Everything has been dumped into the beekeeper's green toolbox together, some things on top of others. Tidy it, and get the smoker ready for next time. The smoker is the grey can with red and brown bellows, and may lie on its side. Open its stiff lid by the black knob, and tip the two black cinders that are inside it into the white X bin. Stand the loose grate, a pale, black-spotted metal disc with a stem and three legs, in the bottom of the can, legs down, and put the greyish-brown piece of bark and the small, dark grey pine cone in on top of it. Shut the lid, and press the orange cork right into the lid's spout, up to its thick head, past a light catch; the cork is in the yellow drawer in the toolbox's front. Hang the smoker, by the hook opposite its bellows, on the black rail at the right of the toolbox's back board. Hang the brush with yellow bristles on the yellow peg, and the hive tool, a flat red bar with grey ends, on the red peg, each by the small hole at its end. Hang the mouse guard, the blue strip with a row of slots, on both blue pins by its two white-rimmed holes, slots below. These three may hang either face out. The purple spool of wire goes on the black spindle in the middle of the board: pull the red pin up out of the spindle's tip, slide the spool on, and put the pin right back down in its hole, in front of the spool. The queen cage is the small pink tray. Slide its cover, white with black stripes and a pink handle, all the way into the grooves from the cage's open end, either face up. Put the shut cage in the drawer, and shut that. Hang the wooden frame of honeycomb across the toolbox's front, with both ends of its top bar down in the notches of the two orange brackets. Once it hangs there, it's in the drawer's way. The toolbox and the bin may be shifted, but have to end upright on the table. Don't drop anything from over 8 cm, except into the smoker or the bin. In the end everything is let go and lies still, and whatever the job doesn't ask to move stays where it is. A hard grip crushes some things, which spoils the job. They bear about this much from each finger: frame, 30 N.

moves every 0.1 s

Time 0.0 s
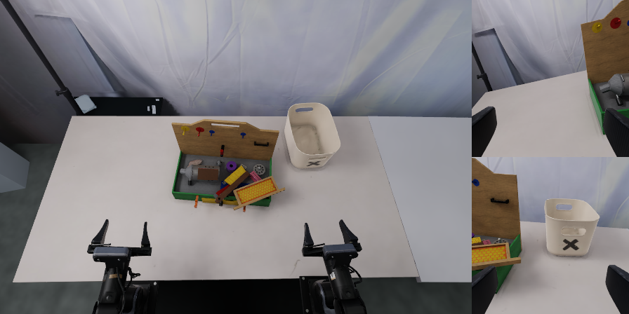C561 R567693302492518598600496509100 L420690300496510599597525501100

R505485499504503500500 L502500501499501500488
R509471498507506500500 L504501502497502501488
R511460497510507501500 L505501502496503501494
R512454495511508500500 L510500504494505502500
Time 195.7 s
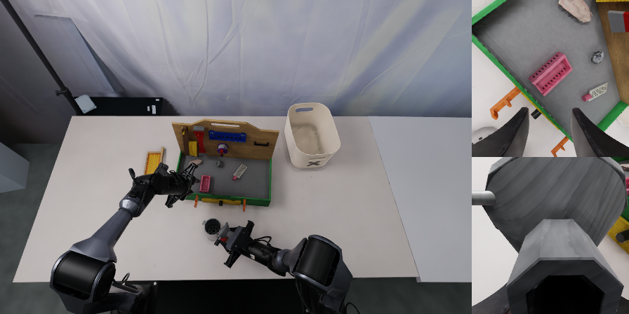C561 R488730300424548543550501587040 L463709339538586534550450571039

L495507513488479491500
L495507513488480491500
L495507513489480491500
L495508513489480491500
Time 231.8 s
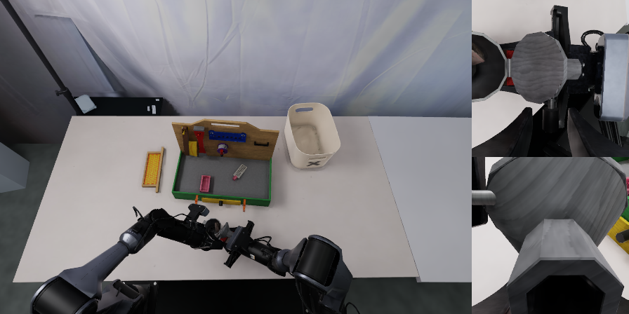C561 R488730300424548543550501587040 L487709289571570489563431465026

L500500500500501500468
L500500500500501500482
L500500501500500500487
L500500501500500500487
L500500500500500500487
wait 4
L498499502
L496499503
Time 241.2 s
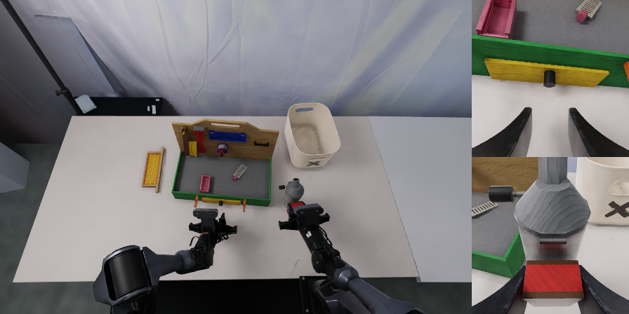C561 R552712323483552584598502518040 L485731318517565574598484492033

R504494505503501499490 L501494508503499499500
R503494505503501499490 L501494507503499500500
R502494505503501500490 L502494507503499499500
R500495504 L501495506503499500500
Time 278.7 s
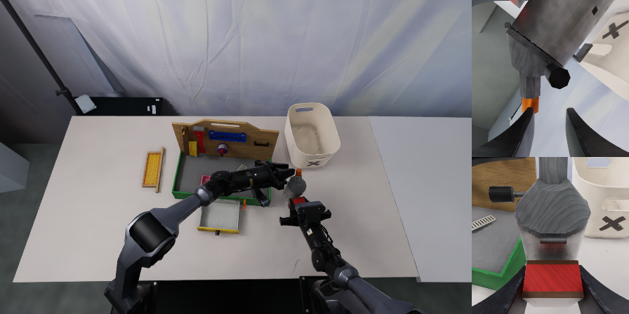C561 R552708326485546588599502516040 L544686344594518530465555575029

R500511494495499499490 L495467506502499492500
R500511494496499499490 L496466505503499492500
R499509495496499499490 L497465505503499492500
R500507496 L498468504502500493500
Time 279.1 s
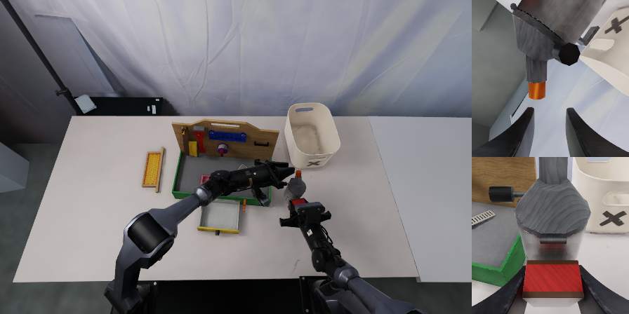C561 R552710325485548586599502516040 L543683344594516531466555576029

R500505498 L499477503502500494500
R500503499 L499487502501500496500
L500496500
hold
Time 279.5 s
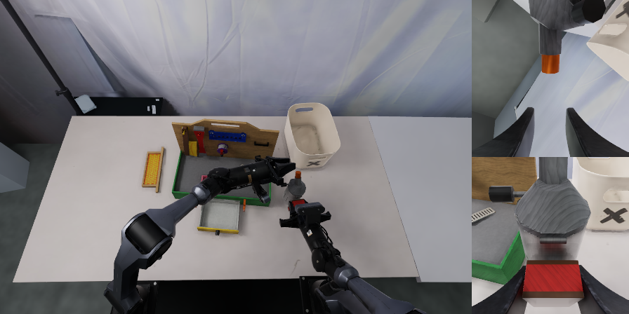C561 R552711325485549586599502516040 L543678345594511531468556576029

hold
hold
hold
hold
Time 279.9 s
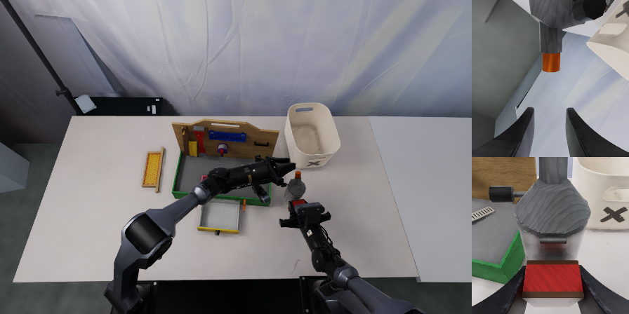C561 R552711325485550586599502516040 L543678345594511531468556577029

hold
L497503501499498502523
L495505501498496503523
L487512502497491507512
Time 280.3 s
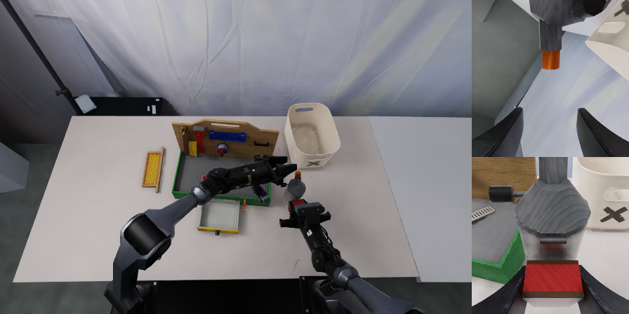C561 R552711325485550586599502516040 L542678345594512533466556576050

L480519502496487511500
L473525502495485515500
L470527501495484516500
L466528500495483517500
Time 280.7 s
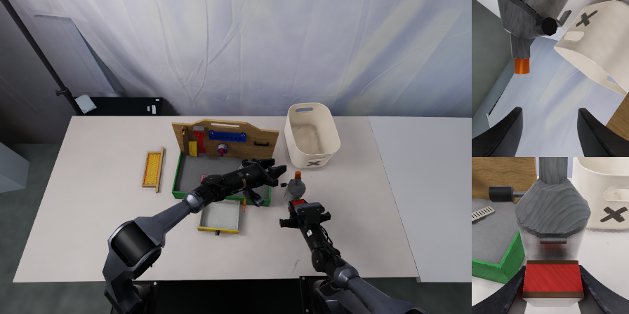C561 R552711325485550585599502516040 L533683346584527547447553566050

L463529500495483517500
L461529500494484518500
L460530500494485518500
L471522500496489513500
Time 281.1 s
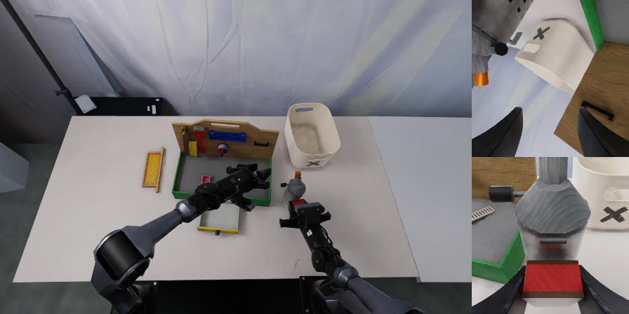C561 R552711325485550585599502516040 L521690345569543558428545552050

R499497503 L470522499496490513500
R497496505501501499490 L466524499496490514500
R497495506 L470521499496491513500
R491489513501503500490 L467522500495491514500
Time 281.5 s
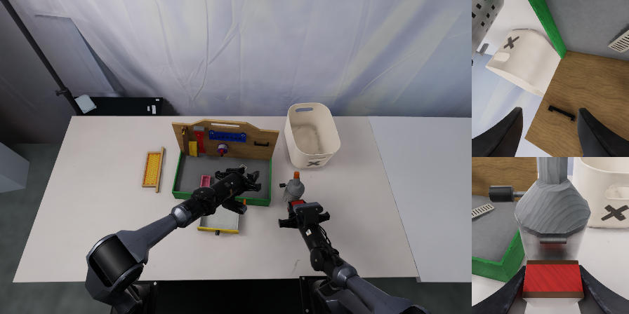C561 R552711325486551585599500516040 L511696345557552564418538542050

R486483520502504500490 L464523500494491515500
R485483520502504500490 L467522499493492514500
R481482522501506501490 L465523498493491514500
R475481524501507501490 L461524499494491515500
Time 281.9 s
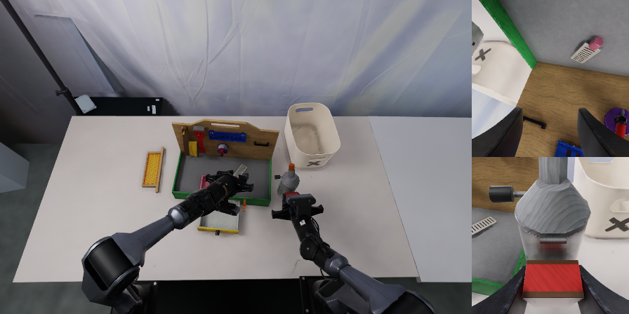C561 R546707331490551586599500511040 L502701345544563564410530532050

R474481524500506501490 L461523499494491514500
R472481524501507501490 L460522499494491514500
R469482523501507501490 L460521499494491514500
R466482523501507501490 L459521498494491514500
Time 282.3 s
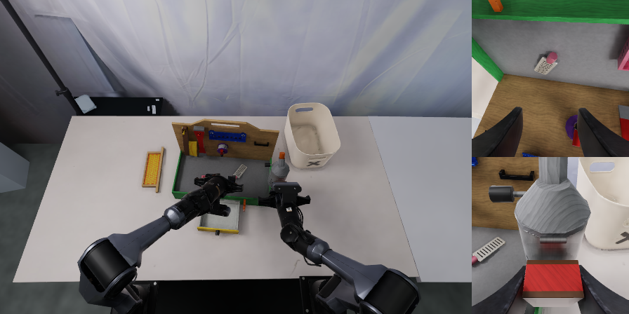C561 R536702339497551586600501503040 L490707345529571564404520521050

R476487516500505501490 L470517498496494511500
R476488517501504501490 L468517497495494512500
R473487520501504500490 L465518498495493513500
R470486522502505500490 L461519498494493513500
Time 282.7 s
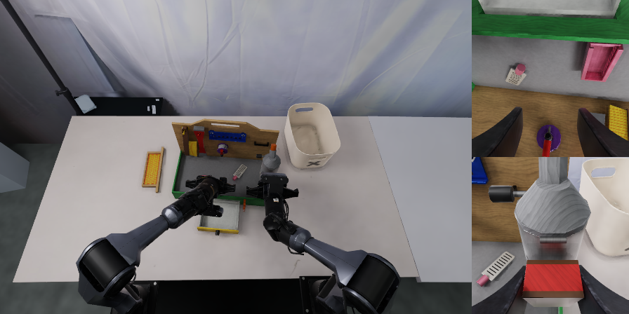C561 R528700344504551586600500495040 L481711344517577562402512513050

R474487521502503500490 L465521499494493512500
R482491520 L471521500495495511500
R488493518502500501490 L477520500495496509500
R492494514 L481519500496497508500
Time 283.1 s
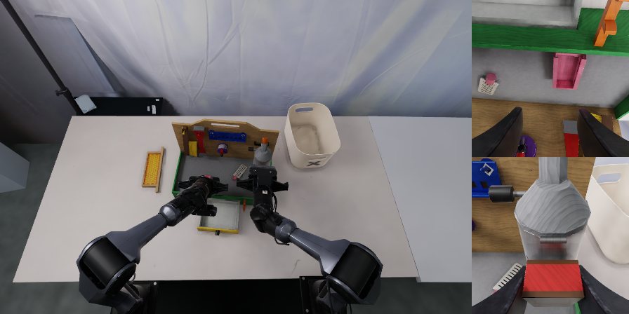C561 R522699349507550586600499492040 L474714345509580559400506507050

R496494514 L486517500497499507500
R498494514 L489515500498499506500
R498494514 L491515500498500505500
R496495513 L492514501498500505500
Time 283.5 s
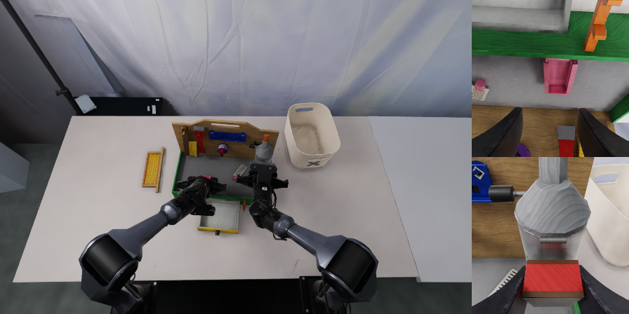C561 R523700352509550586599499490040 L472716345506581558400503506050

R494494512502497501490 L493513501498500504500
R493494512502497502490 L494511500499500504500
R493494512501497502490 L495508500499500503500
R493494510501496502490 L496508499499500503500
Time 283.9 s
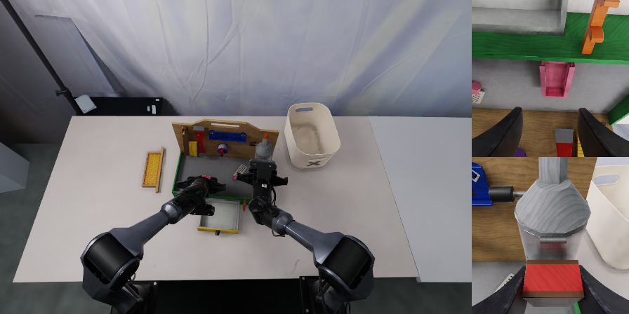C561 R523700355510550586599498489040 L472717346505581558400502506050

R493493508502496502490 L496508499499500503500
R493493505502496502490 L496508499499500503500
R493493505502497502490 L496507498
R493494504501497502490 L497505498
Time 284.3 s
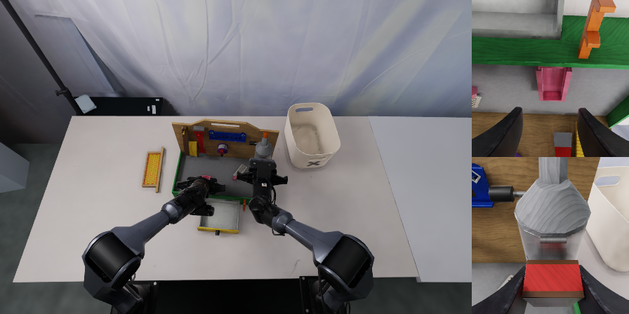C561 R523700355510550586599498490040 L471719346504582558400501506050

R493494504501497502490 L498502499
R495494504501497502490
R497495503
R498496501
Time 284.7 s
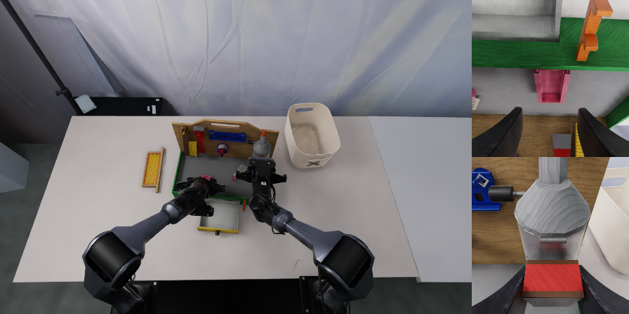C561 R522699356507550587600500492040 L471719345504582557400500506050

R499497500
R500498500
R500498500
hold
R500498500
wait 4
R500500501
R500500503
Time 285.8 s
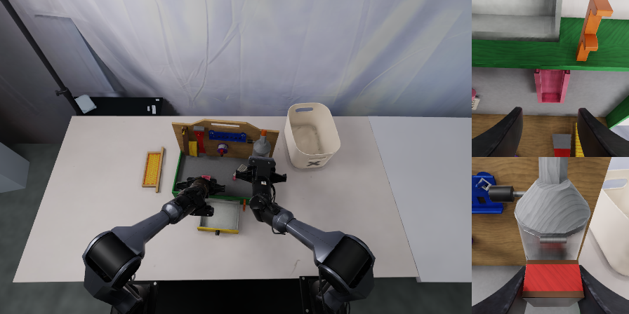C561 R521698357506549587600500493040 L471719345504582557400500506051

R500500502
hold
R500502500
R500502500
R500502500
R500502500
R500502500
R500502500
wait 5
R500502500
R500502500
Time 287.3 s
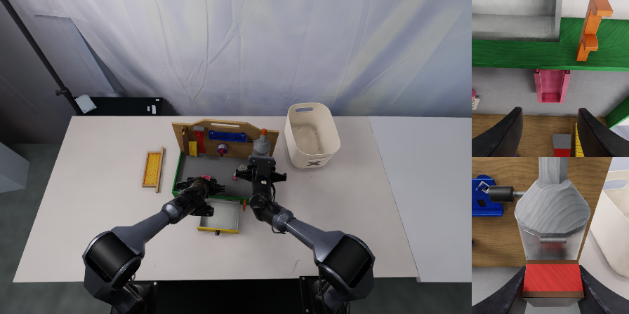C561 R521698357506549587600500493040 L471719345504582557400500506051

R500504500
R500505499
R499507499
R499508499
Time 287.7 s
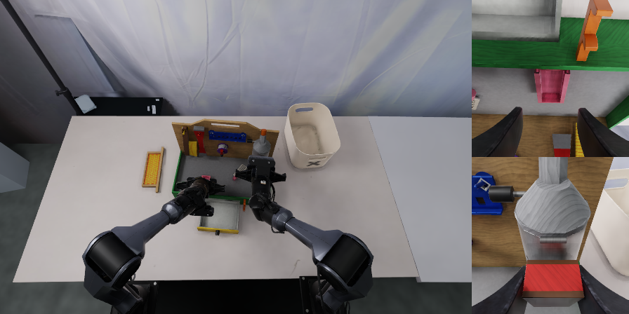C561 R521699358506549587600501493040 L471719345504582557400500506051

R499510498
R500510497
R500509498
R500507498
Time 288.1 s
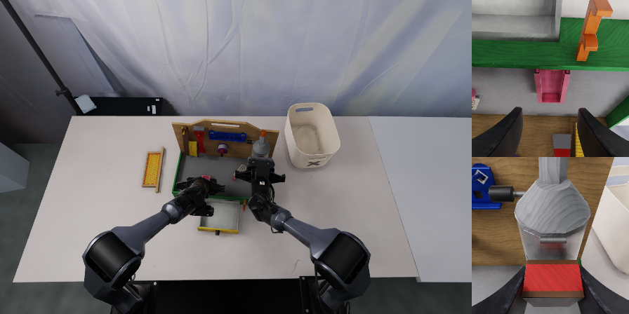C561 R521701358506549587600501492040 L471719345504582557400500506051

R500505497
R501505497
R501505497
R501504497
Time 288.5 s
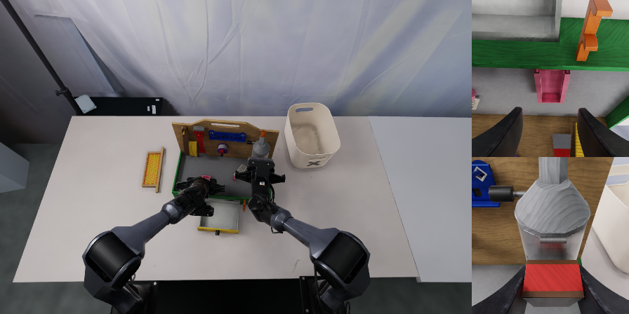C561 R521702357506549587600501493040 L471719345504582557400500506051

R500503498
R500501498
R499500499
hold
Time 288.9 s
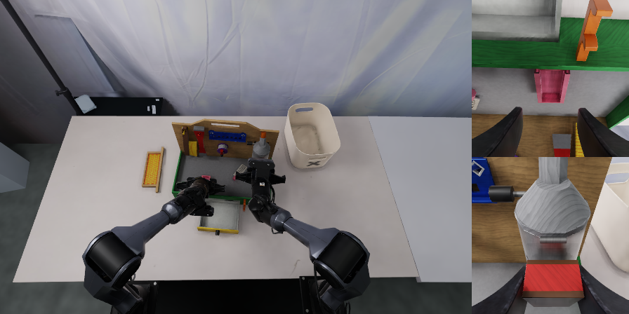C561 R521703357506549587600500493040 L471719345504582557400500506051

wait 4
R501502500 L500507505
R501504500 L500514510
R501506500 L500519513
R501507500 L501519516
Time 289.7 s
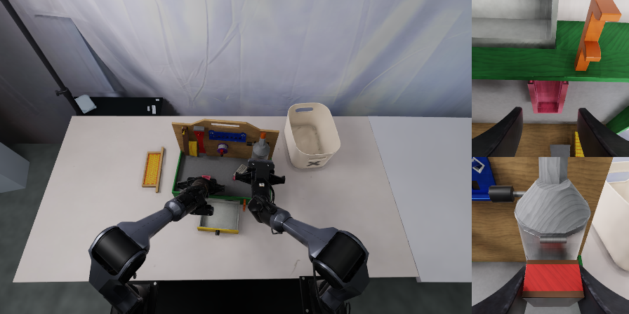C561 R521704357506549587600501493040 L470724348502583556400499505051

R501505500 L503518517
R501503500 L503518517
R501501500500500499515 L503512512
R501501500500500499515 L502505507
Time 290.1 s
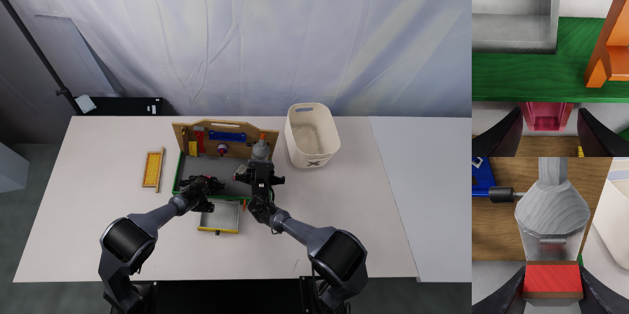C561 R521704357506549587600500493047 L470730352502583556400499505051

R501501500500500499512 L502500503
R500502499 L502499502
R500503499 L502499502
R500503499 L502499502
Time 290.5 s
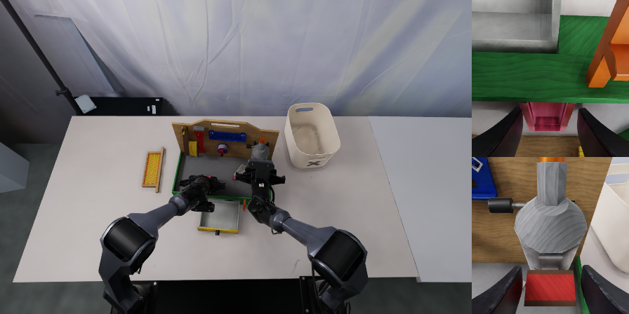C561 R522704357507548587600500493054 L470730352502582557400499506051

R499499490 L501500502
R498495483
R498493480
R501496485
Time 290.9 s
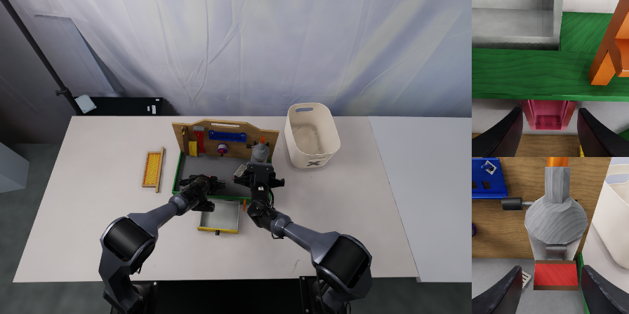C561 R520701353505548587600501494054 L471729352503582557400500506051

R503497487
R503497488
R504497488
R503498489
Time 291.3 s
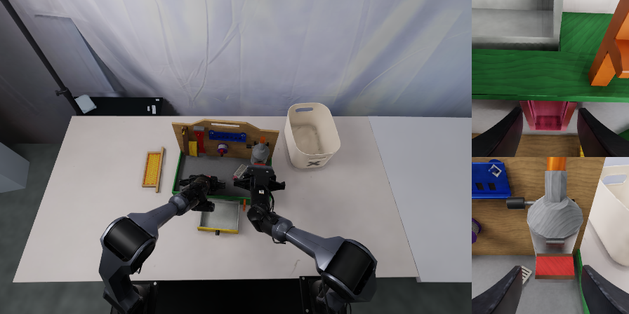C561 R520699350505548588600501493054 L471730352503582557400500506051

R503499490
R503499490
R503499490
R503500492
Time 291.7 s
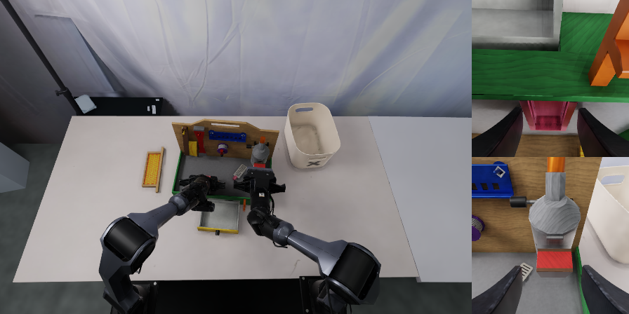C561 R520698347505548588600501493054 L471730352503582557400500506051

R503501495
R504502497
R504503497
R503503497
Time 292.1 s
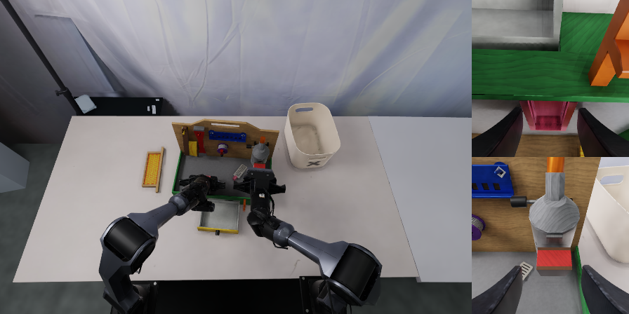C561 R520698347506548587600501493054 L471730352503582557400500506051

R503503498
R503502498
R502501499
hold
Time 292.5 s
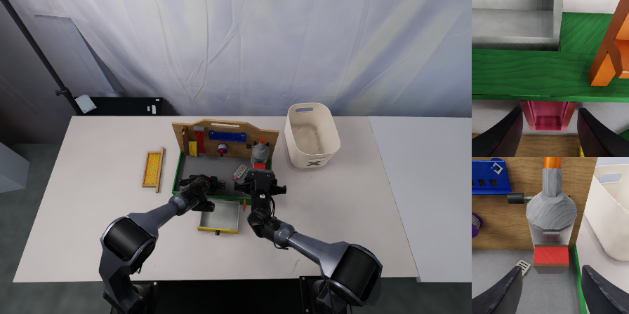C561 R520699346506549587600500493054 L471730352503582557400500506051

hold
hold
L501500500500500500460
L500500500500500501460
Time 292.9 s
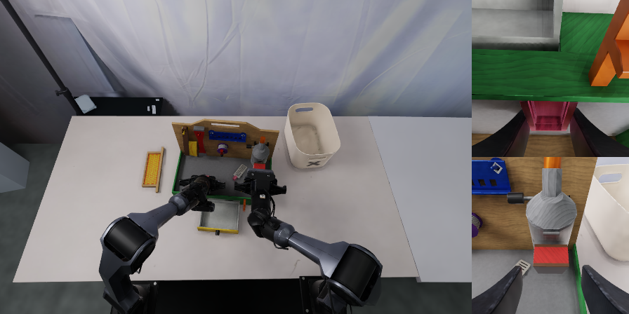C561 R520699346506549587600500493054 L471730352503582557400500506035

L500499500500500501464
L500500500500500500467
L500500499500500501467
L500500499500500501467
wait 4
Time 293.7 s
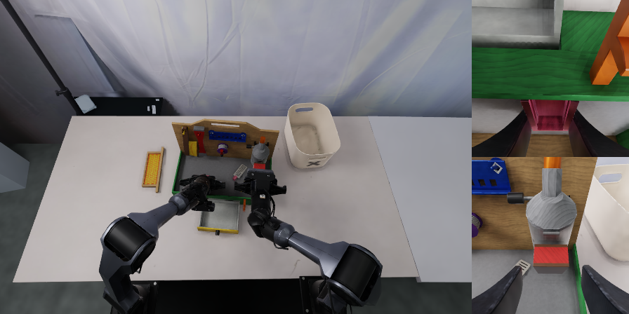C561 R520699346506549587600500493054 L471729353503582557400500506034

R502500500501498499478 L500495500
R504499500503497498478 L500491500
R506499500505492495490 L500482500
R506498501506487494500 L500473499501499498490
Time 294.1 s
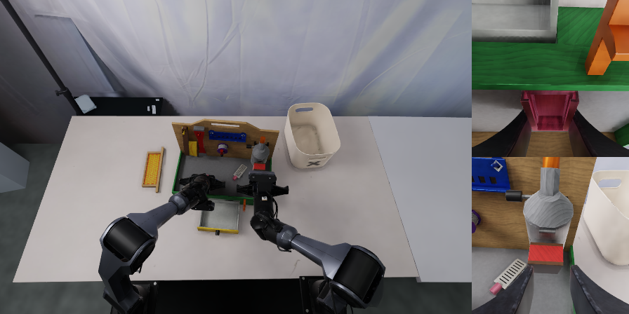C561 R523699346504546589600495498032 L470727353502582557400498506034

R503500499506483493500 L500468498502497494490
R499502497505481492500 L498468498503495491490
R493503495503479492500 L496474497503493486490
R489504494502479492500 L494480495503491483490
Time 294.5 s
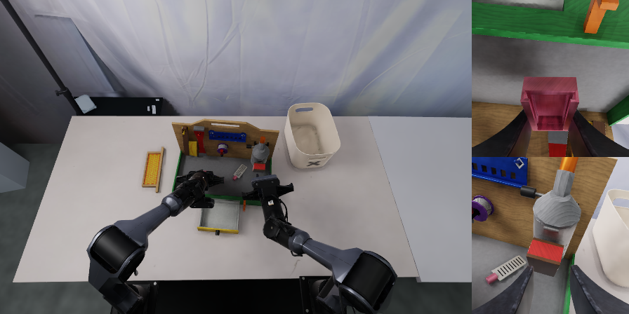C561 R523699344490541591597485518032 L470718352506580560400507501034

R486506492501479491500 L492486494503490480490
R484507491500479491500 L493488493503489479490
R483508491499479490500 L494488494503489478490
R482508491498480490500 L495487494502489478490
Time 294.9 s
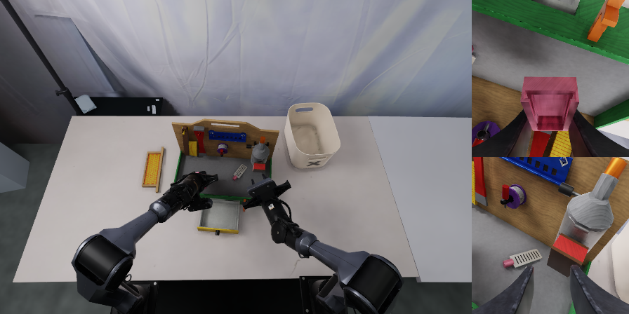C561 R518701341473542587588474540032 L467715350514576563405528488034

R482508492498481489500 L495487494502490478490
R483508492498481488500 L495487494501490478490
R483508493498482487500 L495488494501490477490
R483507494498482487500 L495488494500490477490
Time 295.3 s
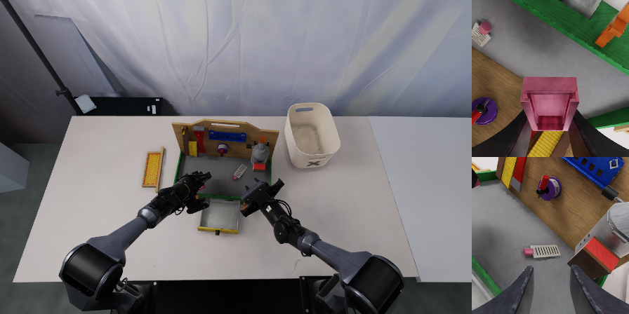C561 R513704338461548578573464558032 L465713348523571566415548478034

R483505496499482487500 L495488494500490477490
R484504498499482486500 L495488494502489478490
R489503500499488490500 L497490496502493484490
R495502502499495495500 L498491499500497489490
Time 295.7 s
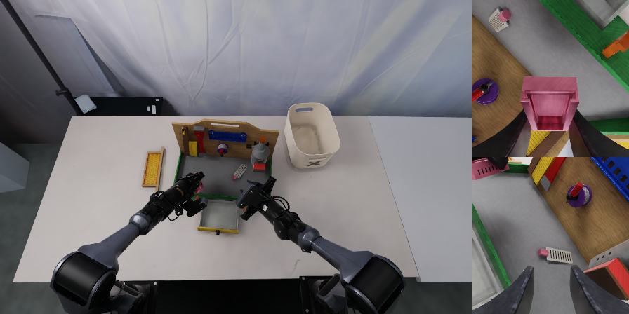C561 R508705336454554571556455570032 L463712345529566569428562470034

R494504502499494493500 L497490499499496487490
R491506503499490489500 L495488497498495483490
R489507503499486485500 L494487494497494479490
R489508504500485483500 L495488491496494477490
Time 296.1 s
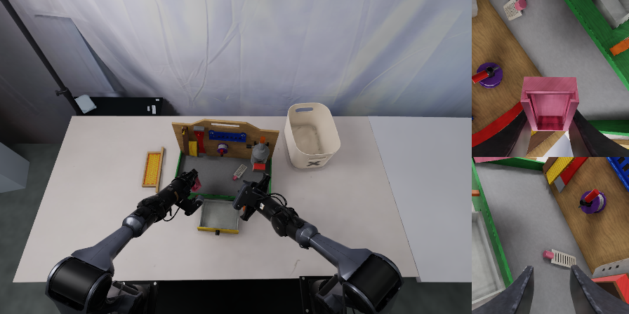C561 R505706336453559566542450575032 L461709345534562570441572465034

R491508505500485483500 L496488490496493477490
R492508506500485482500 L496488490496492477490
R493507507500486482500 L496487491496492477490
R494507508500486482500 L495487491496492476490
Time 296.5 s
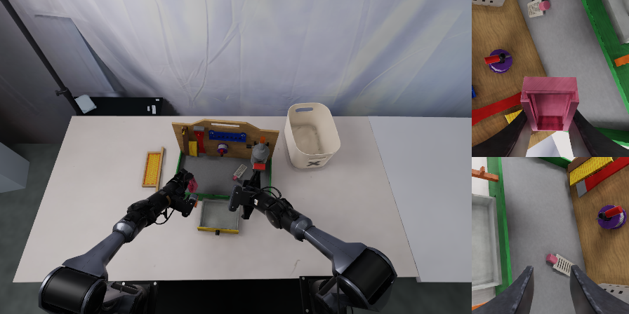C561 R502707337454566559518442580032 L459707342541557571461581457034

R496507509500486481500 L495486492495492476490
R496507509500487481500 L495486491495493476490
R497507510500488481500 L494485491494493477490
R498507510500488481500 L494485489494494477490
